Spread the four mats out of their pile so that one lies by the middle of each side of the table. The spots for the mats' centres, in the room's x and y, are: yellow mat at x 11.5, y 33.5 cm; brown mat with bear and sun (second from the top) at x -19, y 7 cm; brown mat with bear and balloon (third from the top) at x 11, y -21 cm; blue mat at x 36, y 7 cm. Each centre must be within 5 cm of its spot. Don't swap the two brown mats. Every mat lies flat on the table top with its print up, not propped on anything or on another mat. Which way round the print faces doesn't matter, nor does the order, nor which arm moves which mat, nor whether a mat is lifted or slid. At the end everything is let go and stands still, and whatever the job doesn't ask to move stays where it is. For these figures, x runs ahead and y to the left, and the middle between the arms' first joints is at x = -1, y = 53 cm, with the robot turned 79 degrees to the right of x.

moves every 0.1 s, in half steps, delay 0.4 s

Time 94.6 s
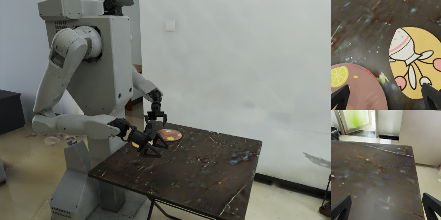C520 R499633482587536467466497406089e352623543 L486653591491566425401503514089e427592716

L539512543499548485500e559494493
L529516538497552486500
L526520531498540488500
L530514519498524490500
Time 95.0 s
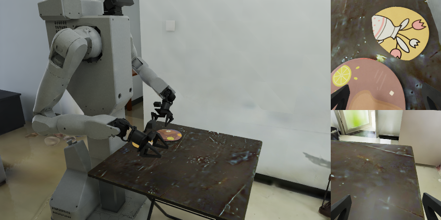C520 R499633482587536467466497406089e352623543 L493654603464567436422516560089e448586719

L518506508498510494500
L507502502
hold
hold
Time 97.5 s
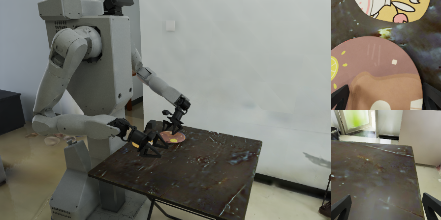C520 R499633482587536467466497406089e352623543 L505667596452569446442521579090e459602703

L534498460
L534498460
L535498457
L535496457
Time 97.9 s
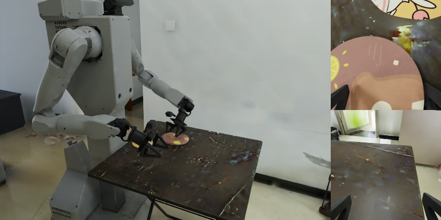C520 R499633482587536467466497406089e352623543 L510667589452569446442520579090e463607695

L535498457
L535498457
L534498460
L535498457
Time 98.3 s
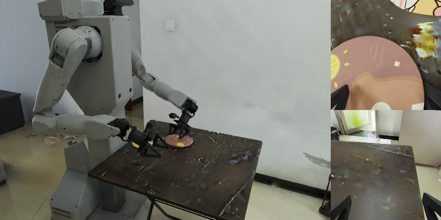C520 R499633482587536467466497406089e352623543 L515667583452569447442520579090e467610689

L532496460
L528498466
L519498476
L513498484
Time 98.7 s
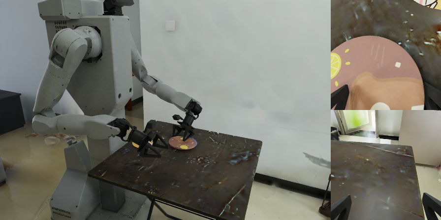C520 R499633482587536467466497406089e352623543 L520667576452569446442520579091e470613682

L501486502e512486515
L493474515e508478533
L484480527503504501460
L484498538507506502460
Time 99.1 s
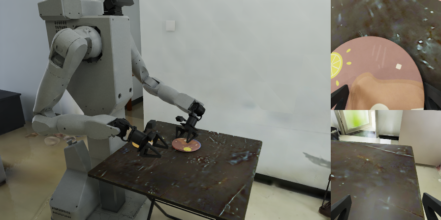C520 R499633482587536467466497406089e352623543 L523666572452569446442521578091e473614678

L482506532508506504460
L482506526506506504480
L488504515503504503495
L494502507e506490511
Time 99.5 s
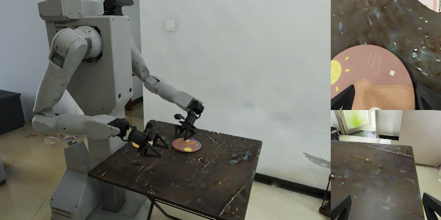C520 R499633482587536467466497406089e352623543 L521664574451570447443520580055e474612681

Le506490511
L501498504
L507496502
L508494499
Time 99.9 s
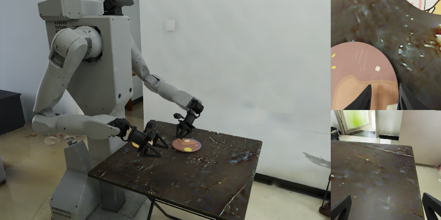C520 R499633482587536467466497406089e352623543 L517665578448570451445516582034e474611683

L504496500
hold
hold
hold
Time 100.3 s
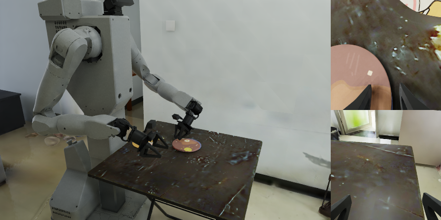C520 R499633482587536467466497406089e352623543 L517665578447570451445516582034e474610684

hold
hold
R491502493501494502500 L501506504
R481504484501490504500 L503512508
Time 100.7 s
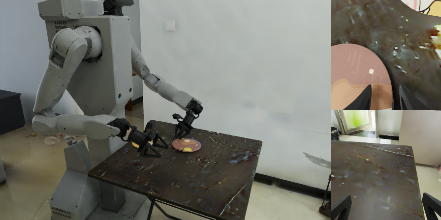C520 R499633482587536467466497406089e351623542 L517665578447570451445516582034e474610684

R462510467502480510500 L503514508
R446516452501474515500 L500516506
R438518446502468516500 L499514503
R436518447502466518500 L498512501e506494504
R439520450502468516500 L503502497e511492502
R441522451502472516500 L507494491
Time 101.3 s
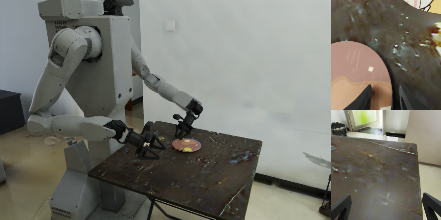C520 R492634476589541483482499402089e345619530 L518666579448570451445516582034e475609685

R457518465500480513500 L514496486
R473510478500486506500 L516498479
R488504490501494502500 L516502473
R496504500 L515502471
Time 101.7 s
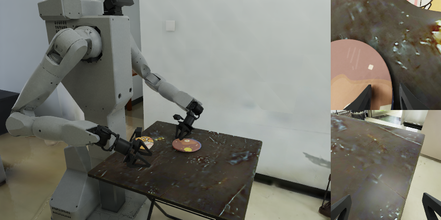C520 R482637468587550501501500400089e336614514 L519666579448570451445517582034e476609684

L520502467
L520502467e524500474
L523502464494498496500e521500477
L530498459490498491500
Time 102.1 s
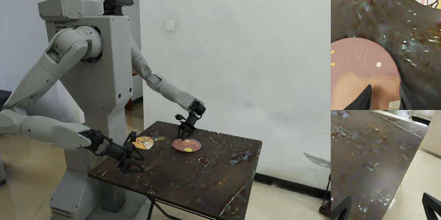C520 R478637464585552505507499400089e333609506 L523666574447570451445516582034e479610680

Re506508511 L530500455493500494500
Re507508512 L532500448
L540500436
L541500432
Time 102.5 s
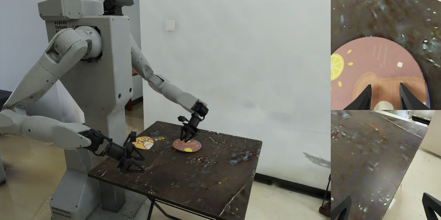C520 R478637464585552506507500400089e333610507 L527665567450570448445521581034e483611674

L536500436
L537500439
L538500441
L539500439
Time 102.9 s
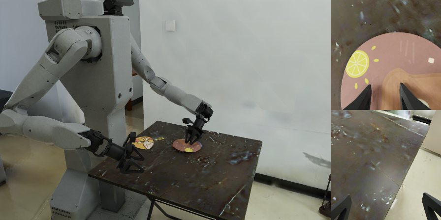C520 R478638465585552506507501400089e333610508 L534665558450569448445521581035e487612666

L537500437e537490437
L535500438e537486437
L536500446
Re506508511 L528500455
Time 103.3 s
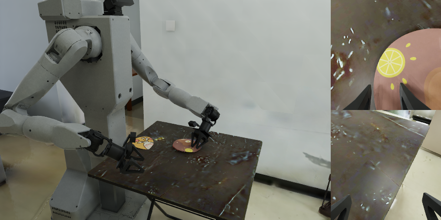C520 R478638465585552506507500400089e333610508 L541665548450569448445521581035e493612653

Re506508511 L514488475501490502500
L512478491501480504500
L517482500503456508500
L532496512504434511500
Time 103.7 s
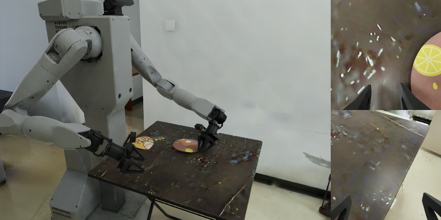C520 R478638465585553507508500400089e333610509 L548665537451569447444522580035e498611644

L528510519506428515500
L517518517504430518500
L516516509502430516500
L513512500501432515500
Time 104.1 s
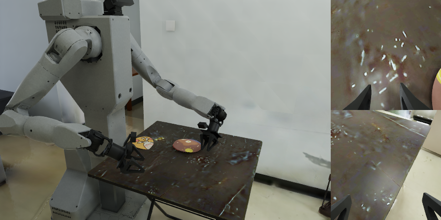C520 R478638466585552507507500400089e334611510 L554658534467567434423520560035e495612646

L512512498501432515500
L513512495502432516500
L511514494500430517500
L512514491499430515500
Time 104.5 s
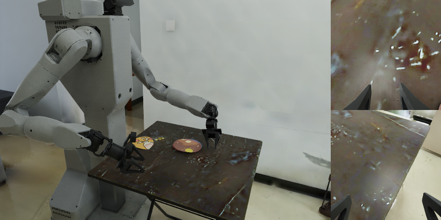C520 R478638465585553506507500400089e334611510 L564661538503567426401510505035e481620650

Re506508511 L501516485497444514500
Re508508510 L498516484497454514500
L493522486497476510500
L489526487498494505500
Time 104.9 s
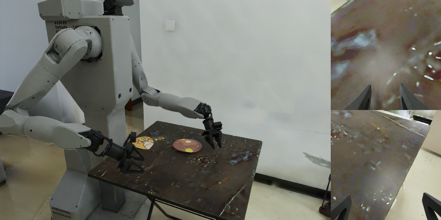C520 R478638465585553506507500400089e334611510 L571662540533569436410503456035e467627641

L494522500
L500512506
L501502502
hold
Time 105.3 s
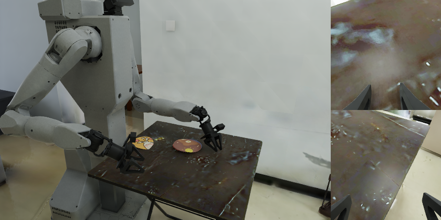C520 R478638465585553506507500400089e334612511 L570664537539570441418497442035e459630632

hold
L498488501
L500474500
L487470511501512497500
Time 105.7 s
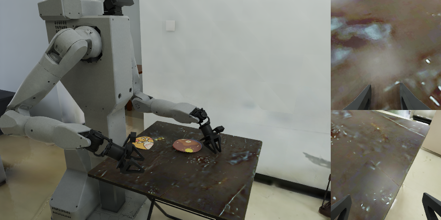C520 R478638465585552506507500400089e334612511 L570666538539571441418497442035e459630632

L472478523500524496500
L452482554501544491500
L432484570503560490500
L406488586502576489500e539452669
L397488589501584487500e540442665
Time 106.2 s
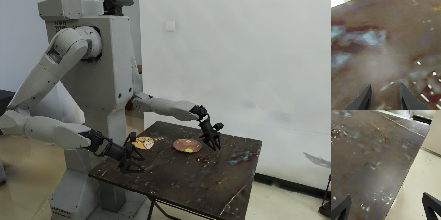C520 R478638465585552506507500400089e335612511 L567660538535569437414497449035e461629638

L412492579502572489500e533448635
L402498587504578488500e533440631
L426502570504558492500e525454595
L420504577503566490500e525450591
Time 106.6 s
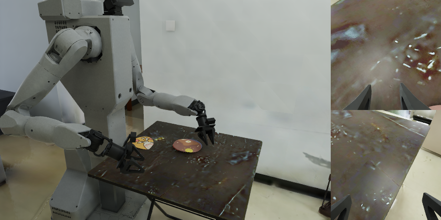C520 R478638465585553506507500400089e335612511 L557657546517567428402502479035e465625657

L415508581502572489500
L411512582501574487500
L423516573500568489500
L433516565500562489500
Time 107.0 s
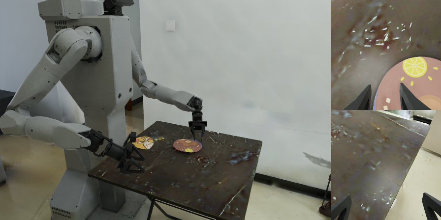C520 R478638465585553506507500400089e335612511 L540656558488567426403509523035e470617675

L455516546501544491500
L469516531502528495500
L486520514501512497500
L497526503
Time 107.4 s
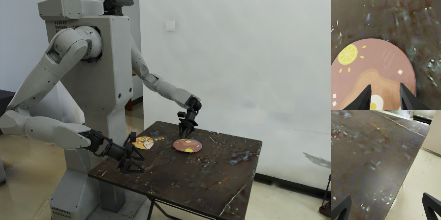C520 R478638465585553506507500400089e335612511 L522660573459569440428515567035e473609686

L500526500
L497522499
L497516497
L497518499
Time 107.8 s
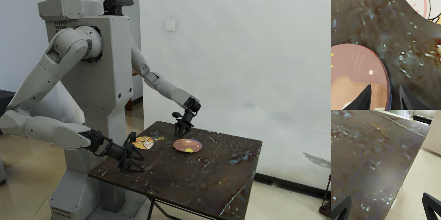C520 R478638465585553506507500400089e335612511 L518663577453570446437516576035e474607688

L500518500
L499516498
L499512498
L497512499
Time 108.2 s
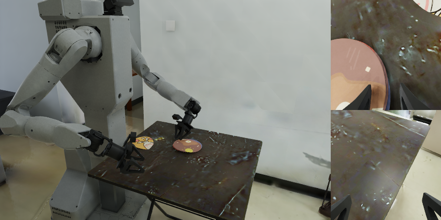C520 R478638465585553506507500400089e335612511 L518666577453570446437516576035e474608687

L499510496
L499510496
L499510498
L499510498
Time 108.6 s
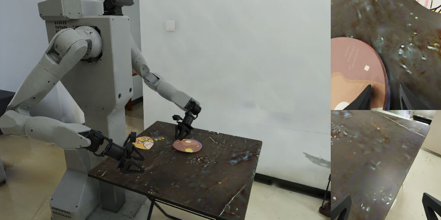C520 R478638465585553506507500400089e335612511 L518667577453570446438517577034e474608687

L499508498
L499508498
L501508497
L501508497
L499508498
L499508498
L499508498
L503502490
L505494485
L509496478
L510500471
L514500469
L517500472
L521500471
L525500469
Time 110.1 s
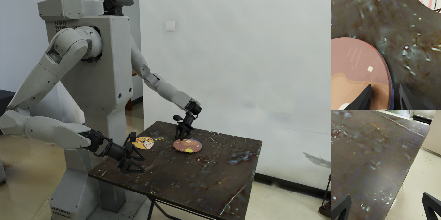C520 R478638465585553506507500400089e335612511 L520666574453570446438516576034e475610684

L528498466494500496500
L529496464490500491500
L536496459493500492500
L541496451
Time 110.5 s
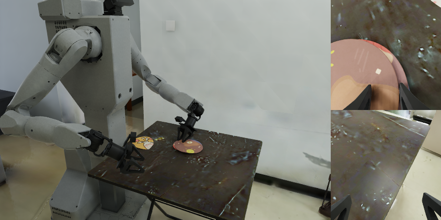C520 R478638465585553506507500400089e335612511 L523666569453570446438517576035e478611679

L547496442
L548496440
L543498444
L544498445
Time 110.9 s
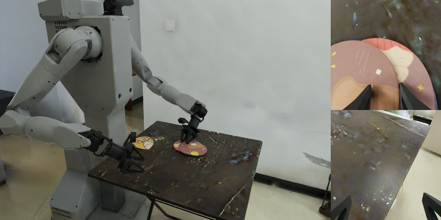C520 R478638465585553506507500400089e335612511 L528666563454569445438520576035e481613672

L544496445
L543498444
L543498444
L543496444
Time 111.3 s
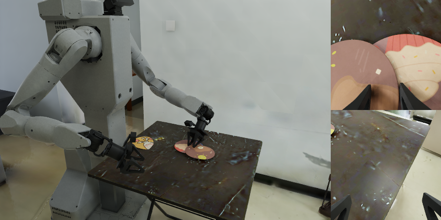C520 R478638465585553506507500400089e335612511 L537666553455569444438521576035e487614661

L537498450
L529500457
L520486478499490503500
L515472494500480504500
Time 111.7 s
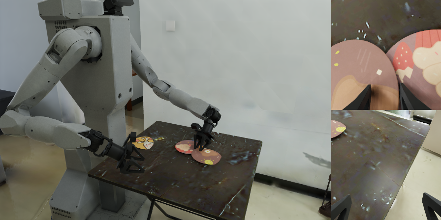C520 R478638465585553506507500400089e335612511 L545666543455569444438521576035e492614649

L520476501501458508500
L532490512502438512500
L530504517503432514500
L520510514504434516500
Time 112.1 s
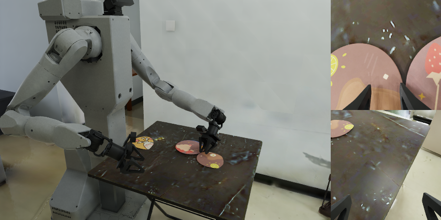C520 R478638465585553506507500400089e335612511 L549663535458569441434522572035e494614644

L518508508502436516500
L518506502499436515500
L520504497499434515500
L518504496499434515500
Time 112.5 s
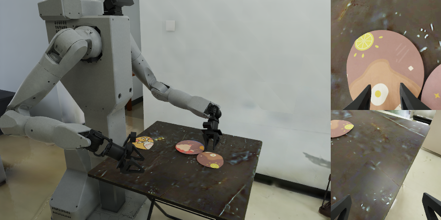C520 R478638465585553506507500400089e335612511 L560661538487568428406515531035e486618649

L515506494497436516500
L514508493497436516500
L509512490497446516500
L503508486496456512500e437520410
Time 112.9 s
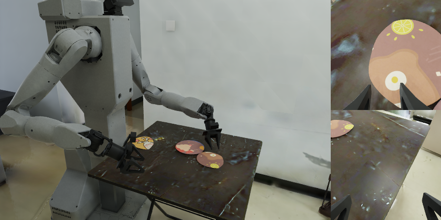C520 R478638465585553506507500400089e335612511 L568662541518569430402507482035e473624646

L497514486496478508500
L491522488497494503500
L495518498
L500508506
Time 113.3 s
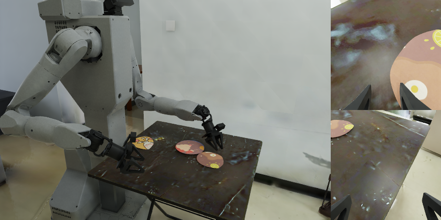C520 R478638465585553506507500400089e335612511 L573664541539570440417499445035e462629634

L501500504
hold
hold
hold
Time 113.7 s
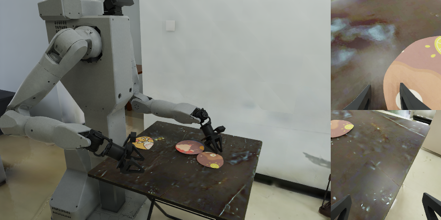C520 R478638465585553506507500400089e335612511 L572667539539571441418497442035e458630628

hold
hold
hold
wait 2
L515498490500498500500
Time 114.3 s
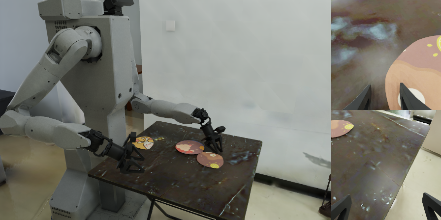C520 R478638465585553506507500400089e335612511 L572667539539571441418497442035e458630628

L533498479500496500500
L525506482
L516502486
L502510493
L497514499
L497516499
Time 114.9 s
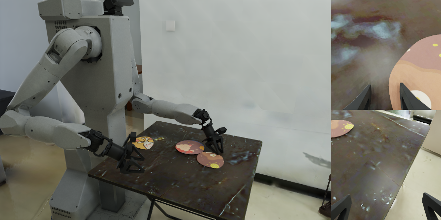C520 R478638465585553506507500400089e335612511 L575668538540571442419497441035e459630627

L497512497
L493506492
L485504488
L474504482
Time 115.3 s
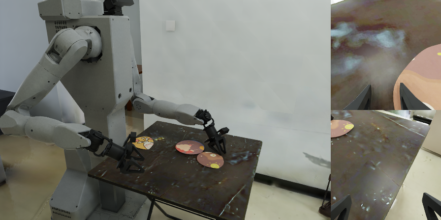C520 R478638465585553506507500400089e335612511 L576668537540570441419497441035e461629625

L468504476e473506480
L459506470e468506476
L450506463
L442506459
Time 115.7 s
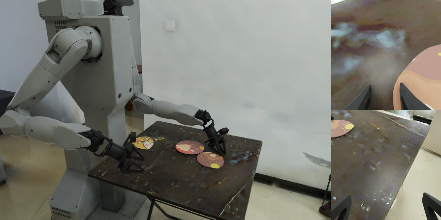C520 R478638465585553506507500400089e335612511 L576668537542570442420498440035e459630624

L439504456
L430504449
L421504442
L415506438
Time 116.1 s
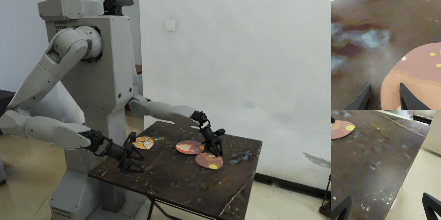C520 R478638465585553506507500400089e335612511 L569668532542570442420499440035e453631621

L413506438
L416506439e456500484
L419504443e459500487
Re501500497 L446502463e483500500
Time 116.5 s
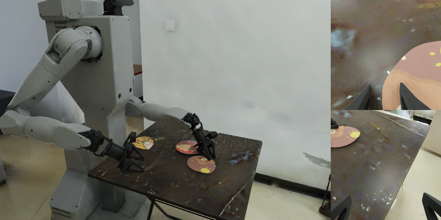C520 R478638465585553506507500400089e335612511 L554668520542569442420498440035e444632617

Re501500497 L479504491e504502511
L470502481
Re499500498 L476504487e500502506
Re501500497 L489504493e511502513
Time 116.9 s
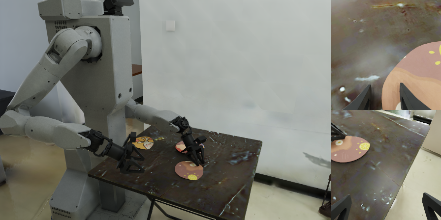C520 R478638465585553506507500400089e335612511 L540668510540569440419497441035e437632615

L462502473
Re502500499 L475502484e500500504
Re502500499 L483504489e513502512
L462502473
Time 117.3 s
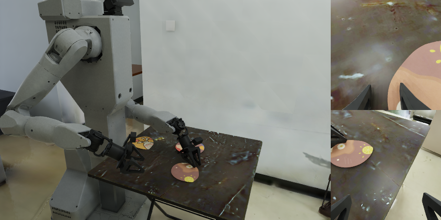C520 R478638465585553506507500400089e335612511 L537668508541569441420496440035e436632616

Re502500499 L475504484e501500504
Re501500497 L486502490e512500510
L462502473
Re502500499 L472504483e503500501
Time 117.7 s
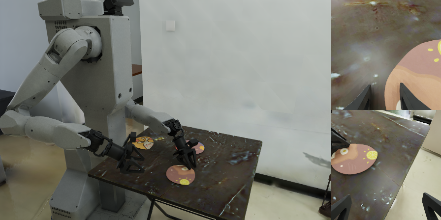C520 R478638465585553506507500400089e335612511 L532668505542569442420498440035e436632617

Re502502499 L483502489e514500510
L462502471
Re502500499 L474502482e504500499
Re502500499 L486504490e515500507
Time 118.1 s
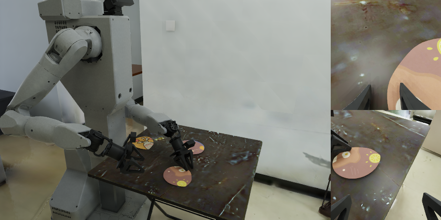C520 R478638465585553506507500400089e335612511 L529668502543570442421499439035e437632618

Re502500499 L491504493e526500514
L475502479
Re502500499 L479502482e508500497
Re502500499 L488504490e517500506
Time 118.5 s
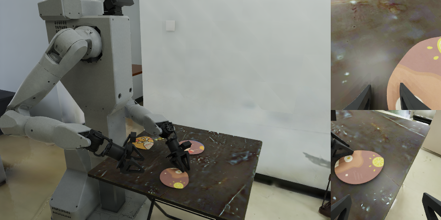C520 R478638465585553506507500400089e335612511 L522668497540570441420496440035e438632619

L462504471
Re501500497 L474502482e507500495
Re501500497 L485502488e518500504
L462504471
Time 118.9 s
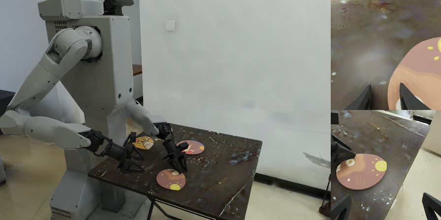C520 R478638465585553506507500400089e335612511 L519668495541570441420496440035e439632619

Re502500499 L475502479e509498495
L469502475
Re502500499 L473504480e514498497
L471504479
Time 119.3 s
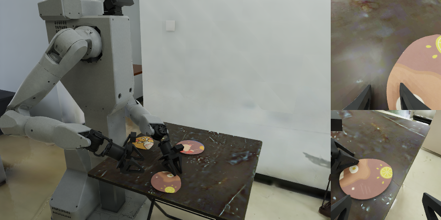C520 R478638465585553506507500400089e335612511 L514668492541570442420497440035e440632619

L475496484
L493484494
L504468500e524498506
L508454504e531498510
